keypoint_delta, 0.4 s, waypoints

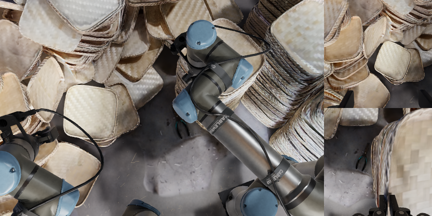R 126 1016 425, 8 99 7, 74 -11 66, 9. L -358 865 183, -18 88 45, 94 1 35, 87. Camera 1541, 0 96 29, 100 0 0

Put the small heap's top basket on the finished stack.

R500500501479503479521497517 L500500500
